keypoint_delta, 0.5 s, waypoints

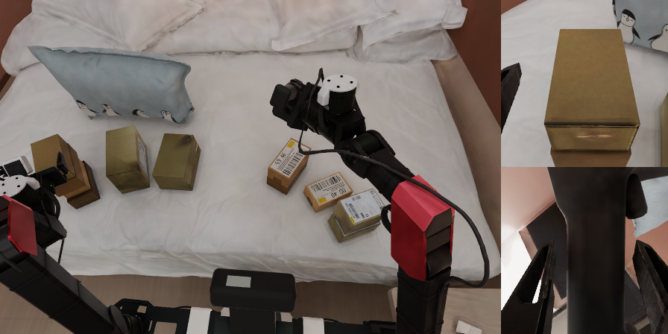R 82 488 499, -45 27 85, -40 79 -47, 44. L -582 645 412, -45 15 88, 89 0 45, 99. Camera 919, -2 85 52, 100 2 0

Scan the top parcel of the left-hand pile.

R500500500482534479517465520 L475572536494517499491519486
